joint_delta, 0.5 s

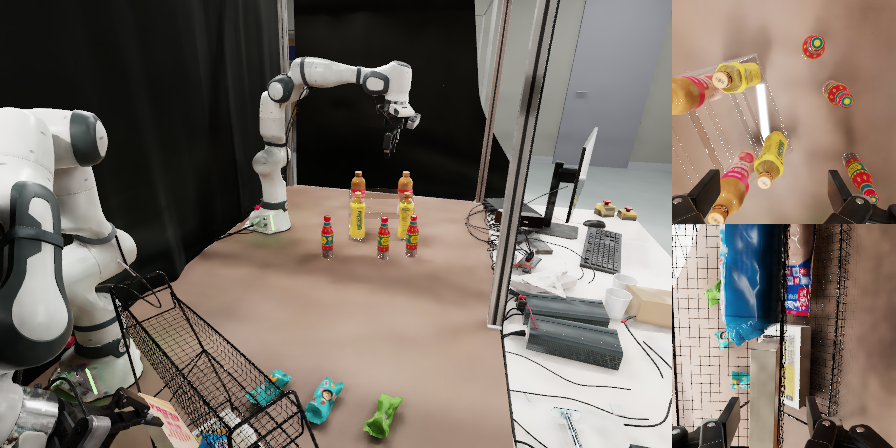R joints -9 4 -48 -130 41 104 -51, 362 -796 205, 33 61 -73, -34 -64 -69, 58. L joints -2 3 -8 -93 4 90 -5, 547 465 409, -10 7 -99, -7 -100 -6, 88. Camera 810 -1182 805, -26 88 -39, 96 28 0

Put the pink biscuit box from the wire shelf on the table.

R500455498474476507528501
